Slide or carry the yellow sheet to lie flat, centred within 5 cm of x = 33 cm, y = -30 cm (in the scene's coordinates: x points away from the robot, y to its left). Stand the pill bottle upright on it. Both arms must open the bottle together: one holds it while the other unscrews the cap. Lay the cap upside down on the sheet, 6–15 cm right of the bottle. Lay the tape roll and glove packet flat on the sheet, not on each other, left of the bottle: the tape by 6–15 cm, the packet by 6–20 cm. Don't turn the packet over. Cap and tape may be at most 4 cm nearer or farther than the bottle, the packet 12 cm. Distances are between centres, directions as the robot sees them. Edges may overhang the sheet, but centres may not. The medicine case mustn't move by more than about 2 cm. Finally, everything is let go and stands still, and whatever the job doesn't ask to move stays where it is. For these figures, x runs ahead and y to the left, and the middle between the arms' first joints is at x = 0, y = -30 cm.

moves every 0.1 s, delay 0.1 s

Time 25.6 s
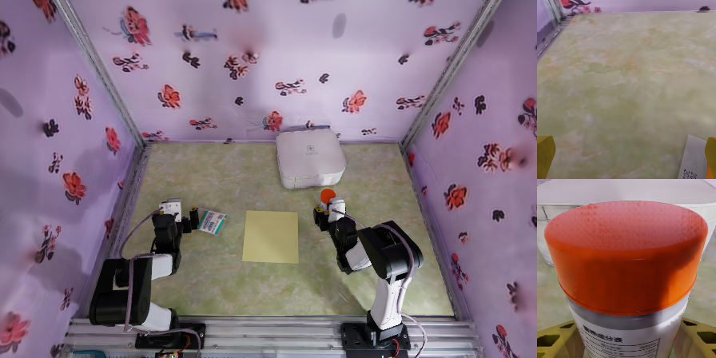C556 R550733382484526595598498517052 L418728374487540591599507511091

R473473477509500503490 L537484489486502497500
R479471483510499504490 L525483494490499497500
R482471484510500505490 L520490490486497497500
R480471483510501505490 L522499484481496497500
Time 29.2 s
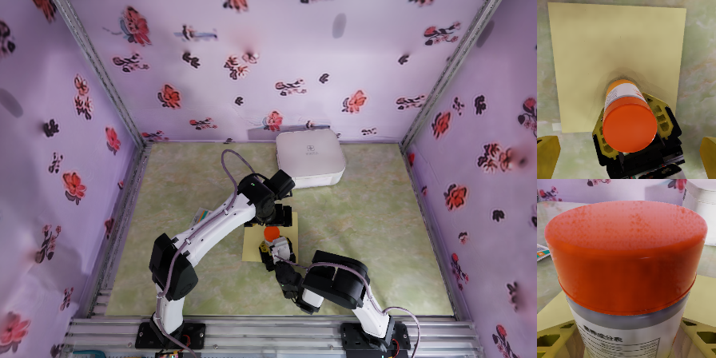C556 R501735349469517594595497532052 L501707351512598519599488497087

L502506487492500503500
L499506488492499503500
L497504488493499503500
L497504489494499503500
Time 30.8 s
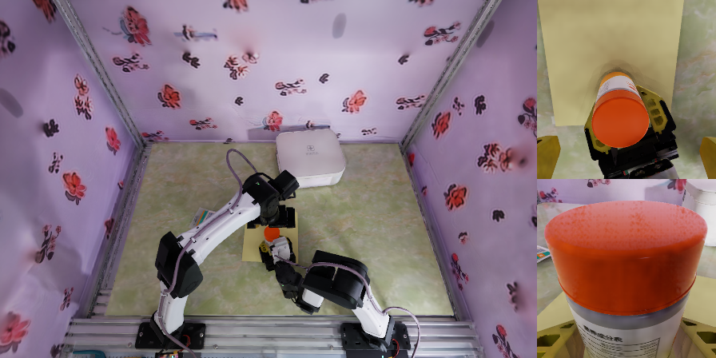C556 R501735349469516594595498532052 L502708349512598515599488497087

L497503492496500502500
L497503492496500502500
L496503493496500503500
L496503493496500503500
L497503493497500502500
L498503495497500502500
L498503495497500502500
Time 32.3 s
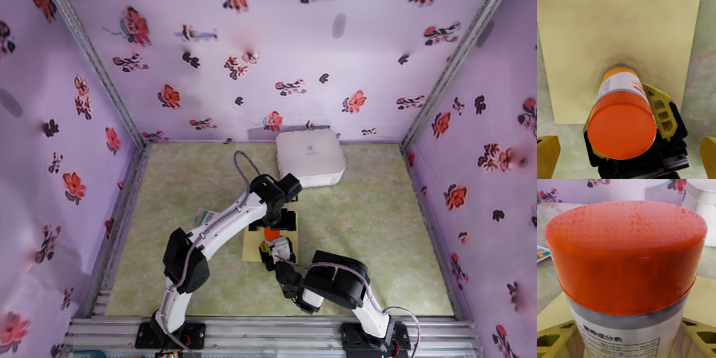C556 R501735349469516594595498532052 L503716348505600507600496498087

L495519494493499507500
L496514496495499505500
L496510497496500504500
L497506496497500503500
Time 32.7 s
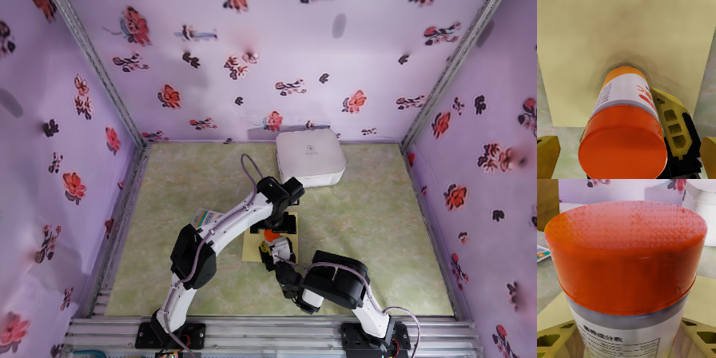C556 R501735349469516594595498532052 L503720348501600503600499498087

L497504497497500502500
L496503497497500502460
L497503497497500502460
L497503497497500502471
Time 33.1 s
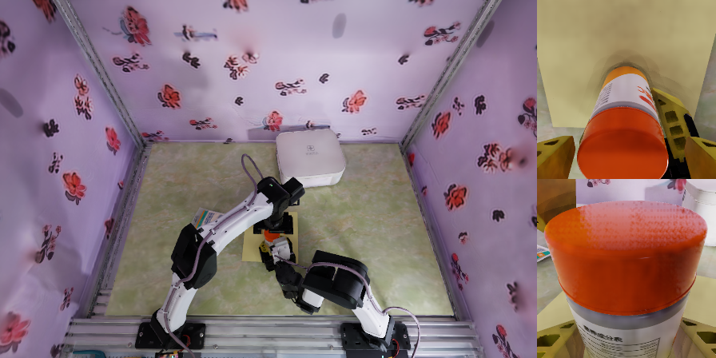C556 R501735349470516594595497531052 L502720348500600503600500498053

R497500500 L498503496497500502486
R498500500 L498503496498500502487
R498500500 L498503496498500502487
R498500500 L498503496497476501490
R497500500 L498503496497453501490
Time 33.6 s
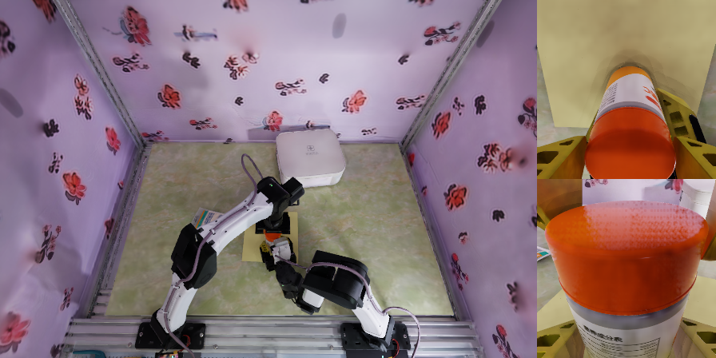C556 R501735349470516594595497531052 L502720348500600503600500501052

R497500500 L498503496497432501490
R497500500 L499503497497421501490
R497500500 L499503497498440501490
R497500500 L499503497498462501490
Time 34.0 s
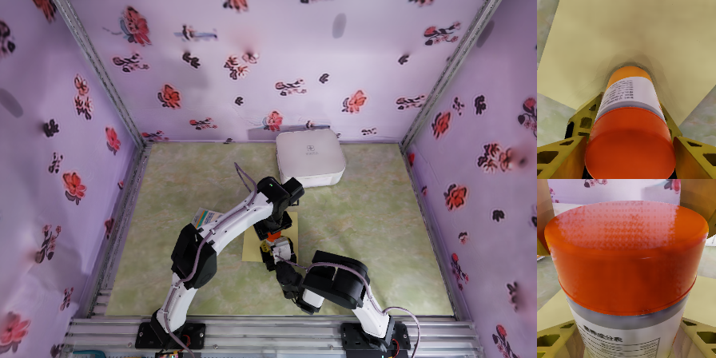C556 R502735349471516594595497530052 L502720348499600502581499559052

R497500500 L499503497498480501514
R497499500 L499503497498489501512
R497499500 L499503497498494501509
L499503498498497501500
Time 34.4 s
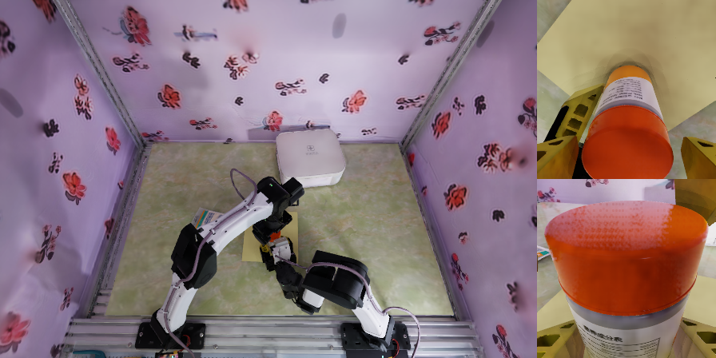C556 R501735349470516594595497531052 L502720348499600502571499571064

L499503498
L499503498
L499503498499522501500
L499503498499546502500
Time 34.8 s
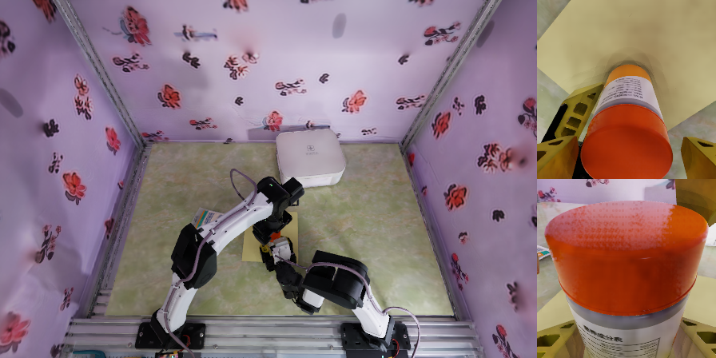C556 R501735349470516594595497531052 L502720347499600502572499570064

L499503498499566502500
L499503498499577502500
L499503498499559502500
L499502498499539501500
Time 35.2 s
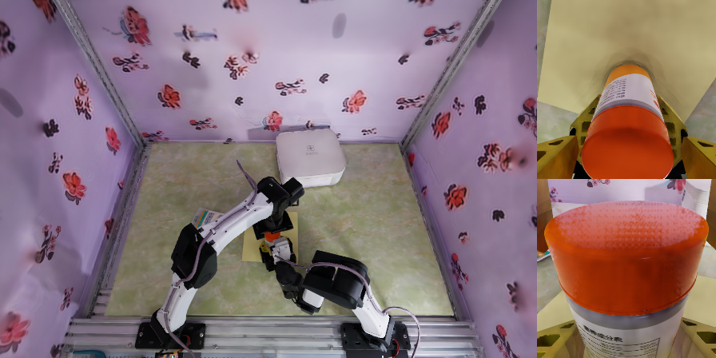C556 R501735349469516594595498532052 L502721347500600502598500517064

L499502498499521501475
L499502498499512501475
L499502498499508501487
L500502498499505501488
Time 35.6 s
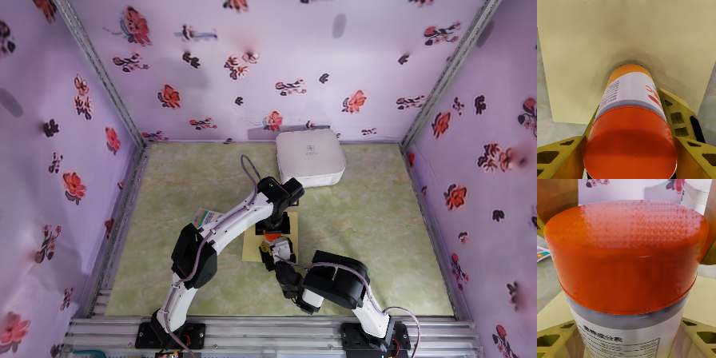C556 R501735349470516594595497531052 L502721348500600502600500502052

L500502498499504501488
L500502498499503501488
L500502498499480501490
L500502498499456501490
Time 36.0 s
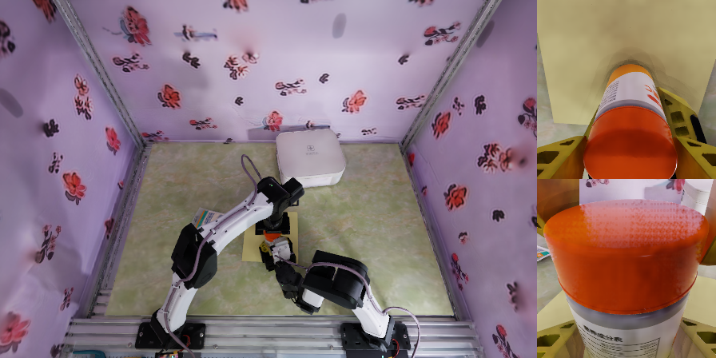C556 R501735349470516594595497531052 L502721348499600502600500504052

L500502498498436500490
L500502498499425500490
L500502498499443500490
L500502498499464500490
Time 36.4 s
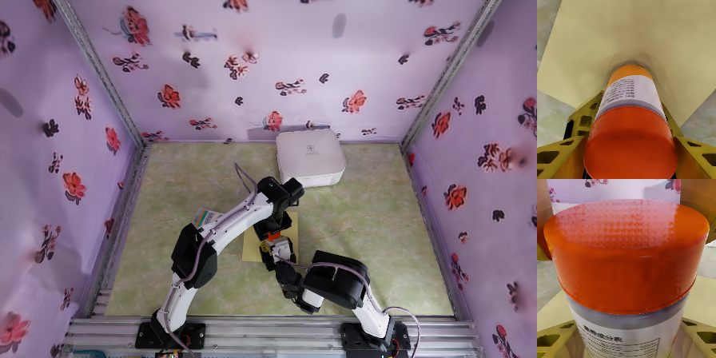C556 R501735349470516594595497531052 L502721347499600502580500560052

L500494498499481500490
L500487498499490500490
L500480499499495500490
L500477498499497501490
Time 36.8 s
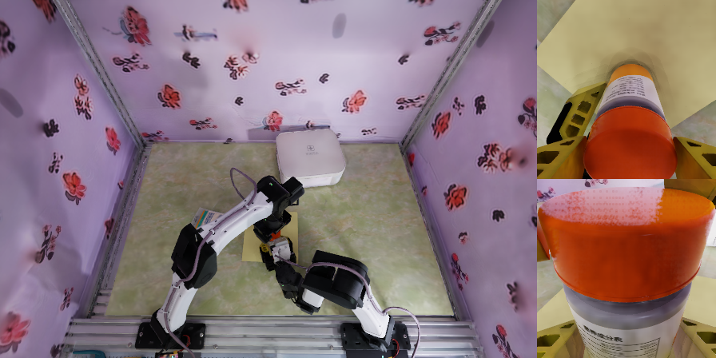C556 R501735349470516594595497531052 L502717347499600501570500571052

L500485499
L496495495497499503490
L492503491495499505490
R502500500 L492505491495500505490
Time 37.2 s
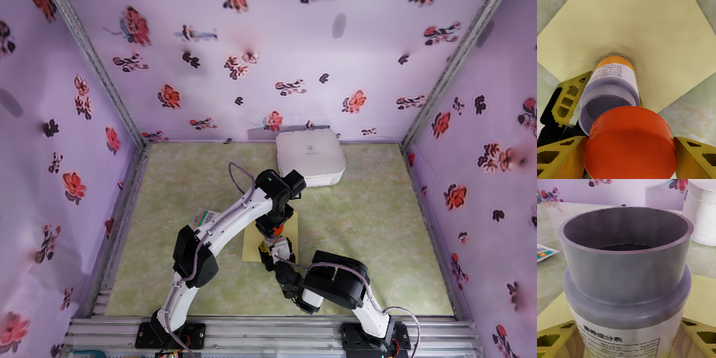C556 R500735349468517593595498532052 L504713349502600504569496572052

R502500500 L493504492496500504490
R502500500 L493503493496500503490
R502500501 L494502493496500503490
R502500501 L493502493496500504490
R502500501 L493502493496500504490
R502500501 L493502493497500504490
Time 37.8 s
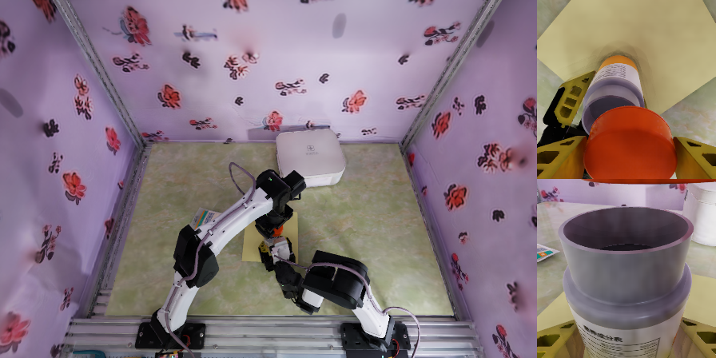C556 R500735349468517593595498532052 L504713349501600503569497572052

R502500500 L494502494497500503490
R502500500 L494503494497500503490
R502500501 L494502494497500503490
R502500501 L494502494497500503490
R502500501 L494503494497500503490
R502500500 L494503494497500503490
R502500500 L494502494497500503490
R502500500 L494502494497500503490
R502500500 L494502494497500503490
R502500501 L494502494497500503490
R502500501 L494503494497500503490
R502500500 L494502494497500503490
L495502495497500503490
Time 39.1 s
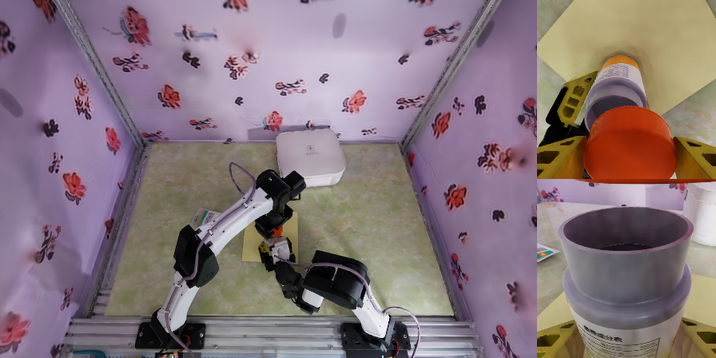C556 R500735349468517593595498532052 L503713348501600502569498572052

R502500500 L495502495498500503490
R502500500 L496502496498500502490
R502500500 L497502497
R502500500 L497502497
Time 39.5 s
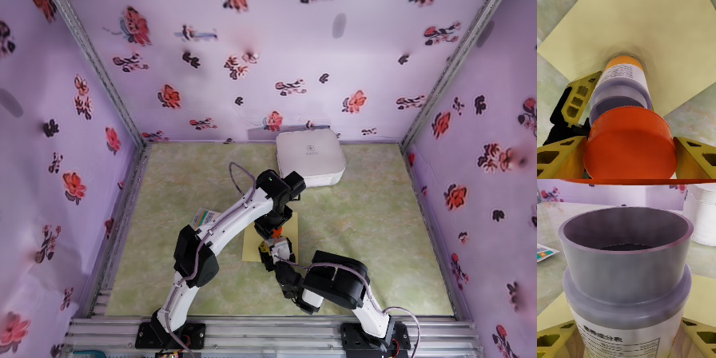C556 R500735349468517593595498532052 L503713348500600502569499572052

R502500501500501500533 L497502497
R502500500500501501533 L497502497
R502500500500500500524 L497502497
L497502497
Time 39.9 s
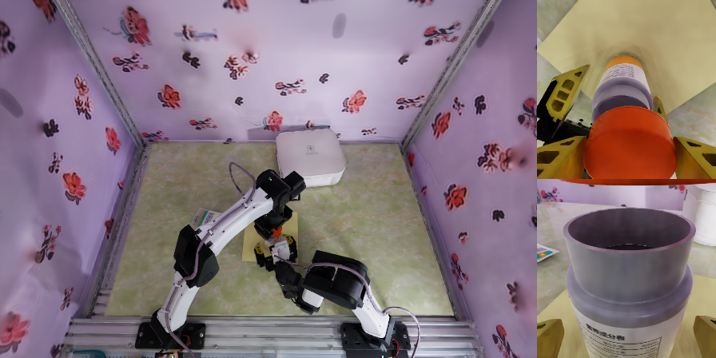C556 R500735349469517593595498532084 L503713348500600502569499572052

L498502497
L498502498
R508488481495499499500 L498488500506503498490
R515477462490497497500 L498474501512506495490
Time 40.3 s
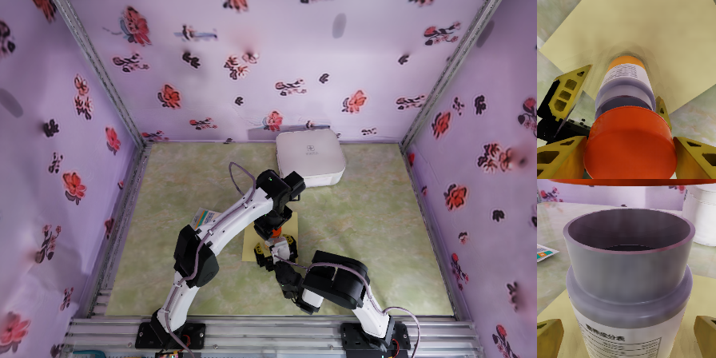C556 R501734348468517593595497533084 L502713347499600501569500572052

R521470457485497498500 L498469502517508492490
R524476463482498498500 L500461507523510488490
R526501476481500493500 L501463512524509488490
R530518488476501491500 L502467518526509487490
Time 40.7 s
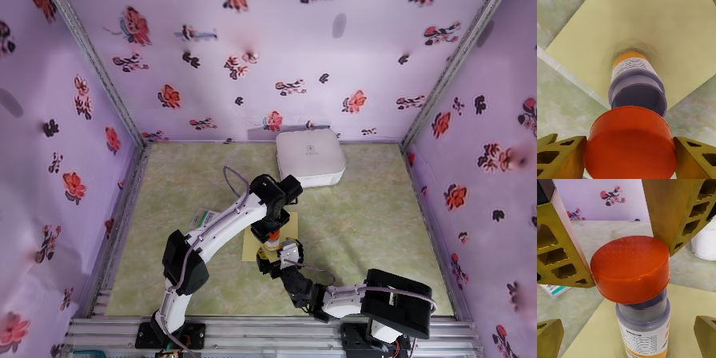C556 R504713337461519590592512537084 L500708344505599509573490567052

R531523496473500494500 L503471521528510487490
R530514503471500500500 L502471521530511487490
R528503509470500506500 L504464523533512485490
R521497508470499509500 L506459525535512484490
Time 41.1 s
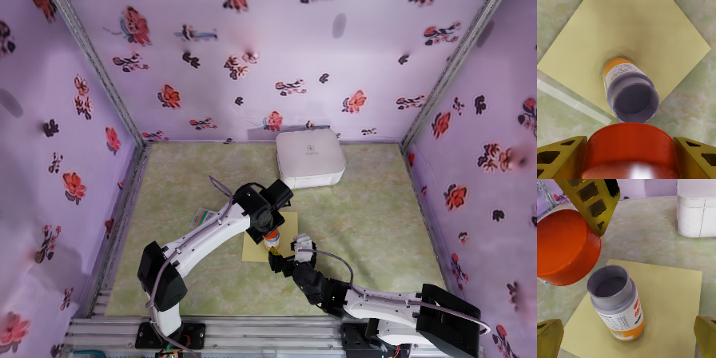C556 R515711340462538585592524531084 L498704345517595527578470556051

R519496506469498510500 L507457525535512483490
R518496503469497511500 L507457526535511483490
R517495502468497511500 L507456526535511483490
R516493501469496513500 L508455526536511483490
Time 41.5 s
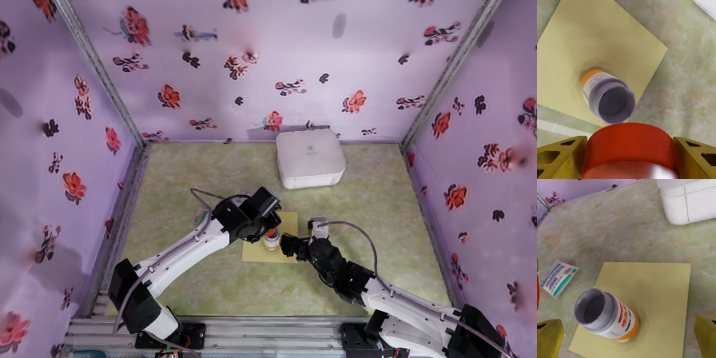C556 R522705345459549577589540522084 L498701346531586541578453540051

R515490500469496514500 L509454526536510483490
R515488498469496515500 L511453526536510482490
R514485497469496516500 L514452524536510481490
R511484497469496517500 L517452522537510480490
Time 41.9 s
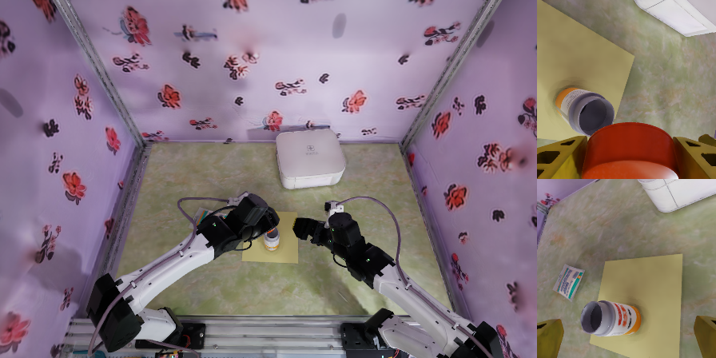C556 R530698350453558567582557509084 L498698348544572554576438521051

R508488497468496517500 L520451520537511479490
R504491495467495517500 L523449518537511479490
R500490493467495517500 L526447517538512478490
R496487492467496518500 L527445515538512477490
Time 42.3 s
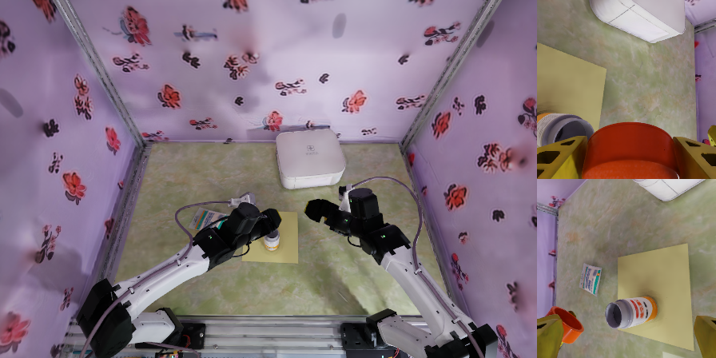C556 R534690354442564551571570493084 L504698351558552563569427497051

R493485491467496518500 L528444512539512477490
R491485491467497518500 L528444511539512476490
R489486491467497518500 L529447509539512477490
R488487490467498517500 L526452507536511479490
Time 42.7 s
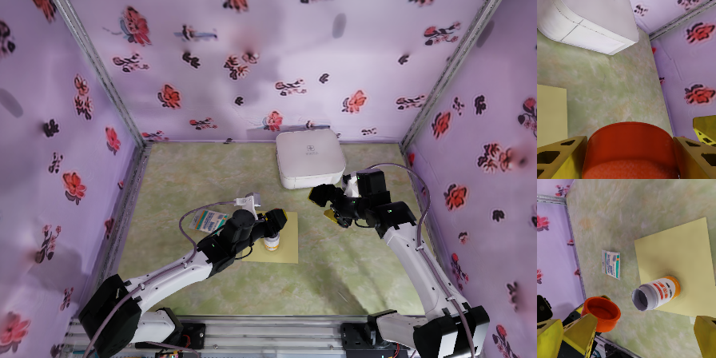C556 R533684356433564538561576479084 L510695354569531565558422476051

R488489489469498516500 L522450504534510480490
R489490489472498514500 L517447501532509480490
R493495488478499511500 L510449499527506483490
R494496489480499509500 L507453498525505485490
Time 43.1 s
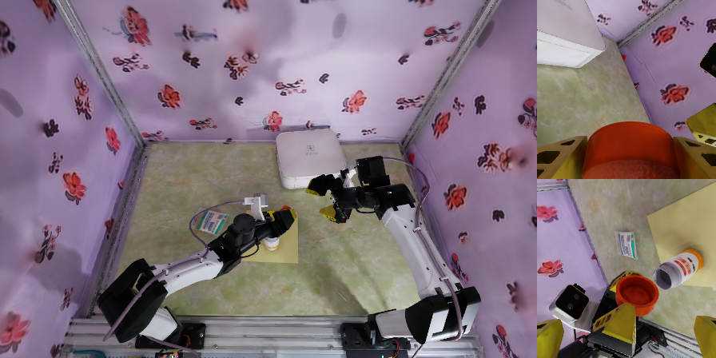C556 R530680356425561525553578466084 L516693356577513563547422459051

R494496491481500509500 L505457497523505486490
R493494494481500509500 L505462497522505487490
R493494495481500509500 L505466496521505487490
R493493495481500509500 L504466495521505487490
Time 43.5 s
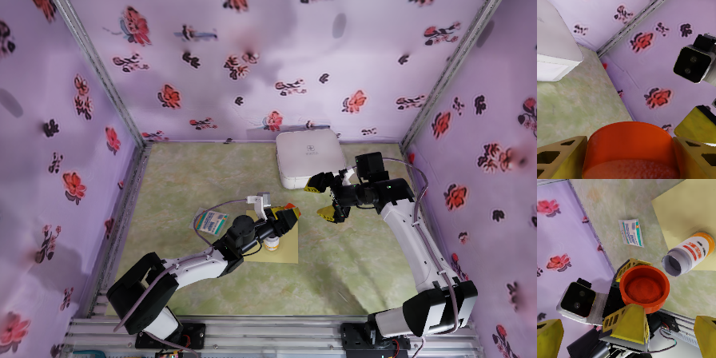C556 R528679356422559520548577459084 L519691356580502560540424450051

R495495494483499508500 L502466495520504488490
R497497494485499507500 L499466494518502490490
R498500493487500505500 L496466494516501491490
R499501494488500504500 L495467495514501492490
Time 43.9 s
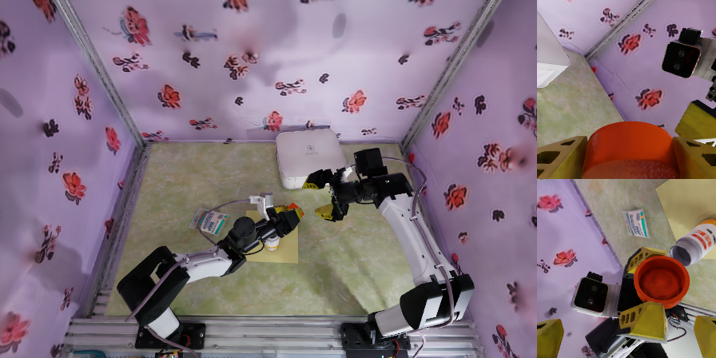C556 R527677356420558516546577455084 L521690356581496558536425444051

R499501495489500504500 L494470495513500492490
R499501495490500504500 L495472495512500493490
R499500495490500504500 L495472495512500493490
R499501496490500504500 L494473496511500493490
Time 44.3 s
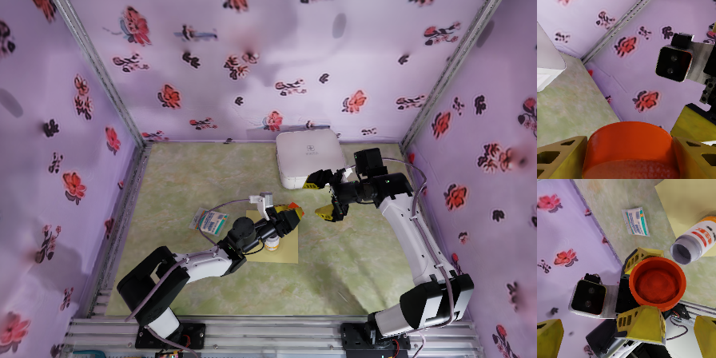C556 R527677355420558516545576454084 L521689356582495557535426443051

R499501496491500504500 L494473496511500493490
R499501495491500504500 L494473496511500493490
R499501495491500504500 L495473495511500493490
R499501496491499504500 L495473495511500493490
R500501496491499503500 L495474496511500493490
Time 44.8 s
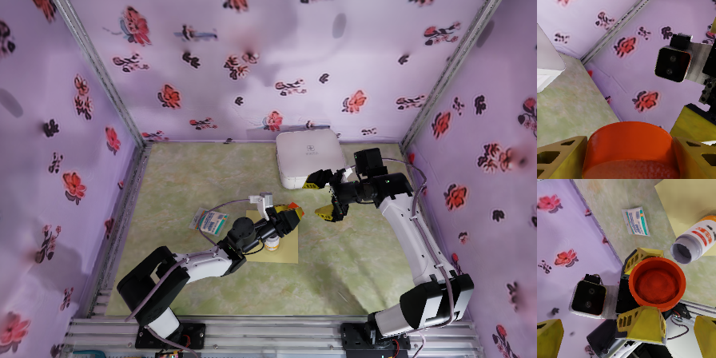C556 R527677355420557516545576453084 L521688356582494557535426442051

R499501496491499503500 L495475496510500493490
R499501496491499503500 L495476496510500494490
R500501496491500503500 L495477496510500494490
R500501496491500503500 L496477496509500494490
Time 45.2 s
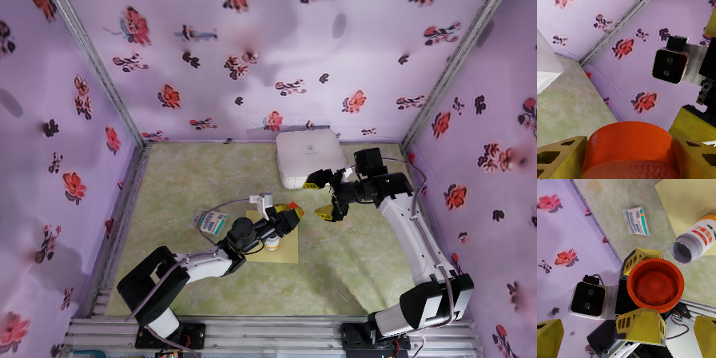C556 R527677355420557516545576453084 L521688355582493557535427441051

R500501496491500503500 L495477496509500494490
R500501496491499503500 L496477496509500494490
R500501496491499503500 L496477496509500494490
R499502496493499503500 L495477496509500494490
R499501495493500503500 L495477496509500494490
R499501496494500503500 L495477496509500494490
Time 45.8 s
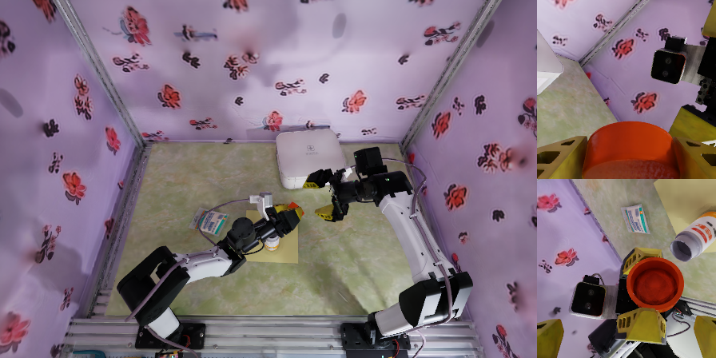C556 R527677355419557514545575452084 L521688355582493557535427441051

R500501496494500503500 L496477496509500494490
R500501496494500503500 L496477496509500494490
R500501496494500503500 L496478496509500494490
R500502496494500502500 L496479497508500494490
R500502496494500502500 L496479497508500494490
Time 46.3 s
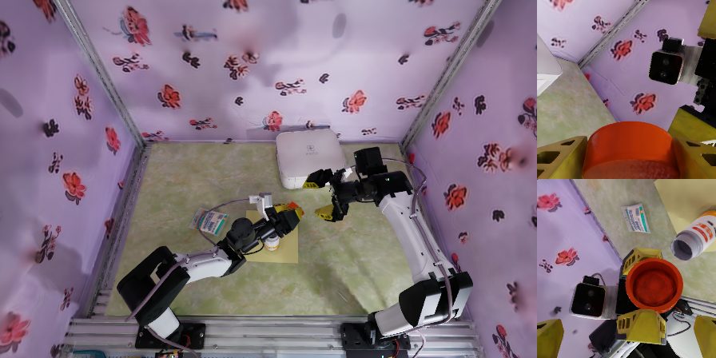C556 R527677355419557514544575452084 L521687355582491557534427440051

R500502496494500502500 L496480497507500495490
R500502496494500502500 L496480497507500495490
R500501496494500502500 L496481497507500495490
R500502496495500502500 L496481497507500495490
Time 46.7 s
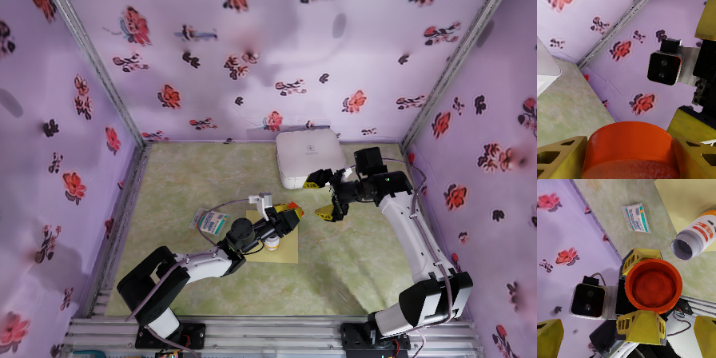C556 R527677355419557514544575451084 L521687355582491557534427440051

R500502497496500502500 L496481497507500495490
R500502498496500501500 L496481497507500495490
R500502498496500501500 L496481497507500495490
R500502498497500501500 L497482498506500495490
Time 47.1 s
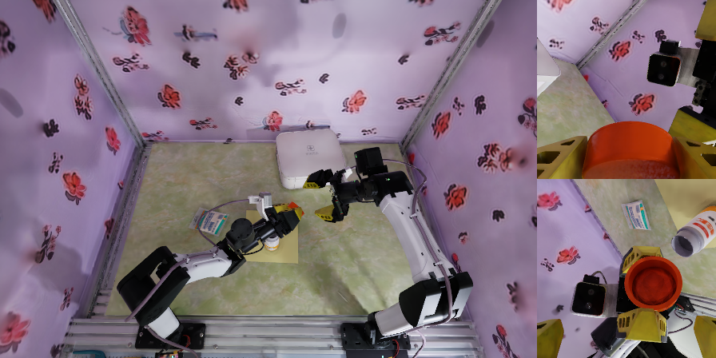C556 R527677355418556513544575450084 L521686355582490557533428439051

R500502498497500501500 L497483499505500496490
R500503499497500501500 L497487499504500497490
R500502499497500501500 L498490500503500497490
R500503499497500501500 L497490500503499497490
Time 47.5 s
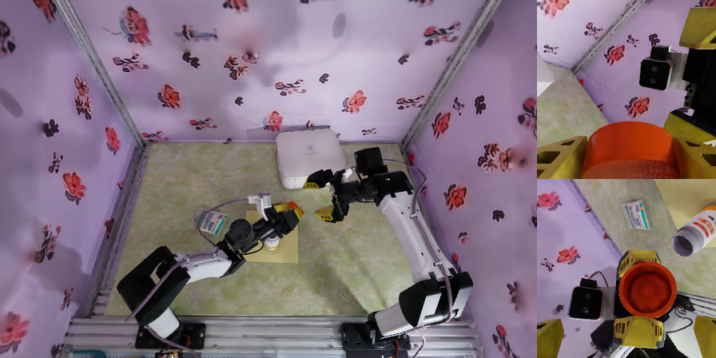C556 R527677355418556513543575450084 L521684354582486556531429437051

R500503499497500501500 L497491500502499498490
R500502499497500501500 L497493501
R500503499497500501500 L498494501
R500503499497500501500 L498494501
